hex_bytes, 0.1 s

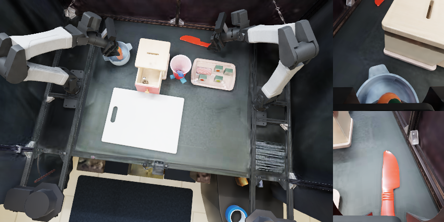R 241 932 587, -75 62 24, 32 2 95, 59. L -240 891 517, 69 70 15, 22 -1 -98, 33. Camera 954, 1 97 23, 100 -1 0

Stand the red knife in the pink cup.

800800800800800800327800800800800800800FFF
